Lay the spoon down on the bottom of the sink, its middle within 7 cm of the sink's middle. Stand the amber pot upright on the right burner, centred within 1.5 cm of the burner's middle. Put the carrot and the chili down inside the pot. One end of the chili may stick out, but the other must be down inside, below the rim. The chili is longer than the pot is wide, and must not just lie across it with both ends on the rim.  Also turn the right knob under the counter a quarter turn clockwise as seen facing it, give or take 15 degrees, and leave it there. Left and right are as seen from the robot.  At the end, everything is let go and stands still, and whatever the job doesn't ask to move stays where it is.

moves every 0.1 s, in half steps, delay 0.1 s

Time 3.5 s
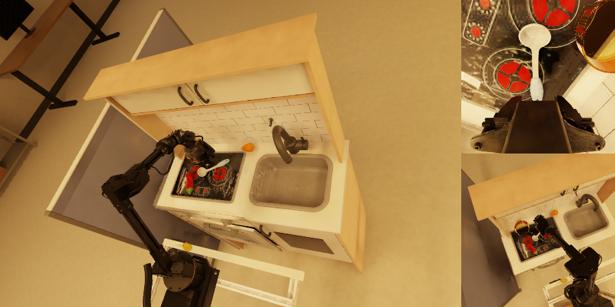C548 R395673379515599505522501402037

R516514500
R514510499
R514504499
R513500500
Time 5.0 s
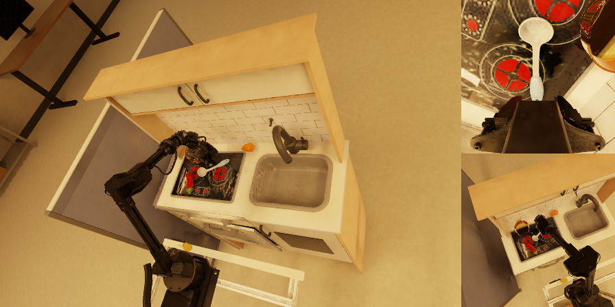C548 R397675379516599505523501403037

R504536489497502500500
R501542489
R499542493
R498530494
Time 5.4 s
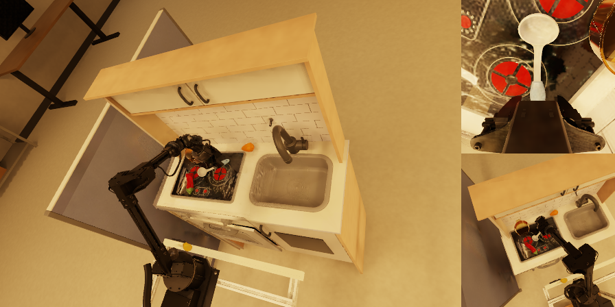C548 R398681379517598505525501403037

R498520494
R499512496498504501471
R499506496498504501471
R499504496500504500484
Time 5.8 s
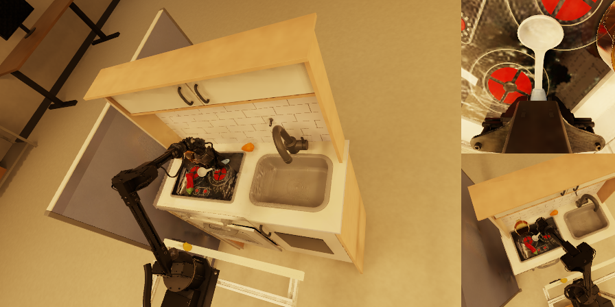C548 R398684379517598504525500403022

R500502497500504500489
R500504497498504501489
R499502496498504501489
R500492497
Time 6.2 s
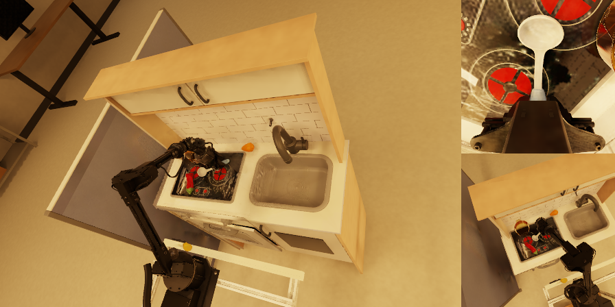C548 R398684379517598504524500403019

R499482498
R498460504503500500490
R497440510
R497444510506500501490
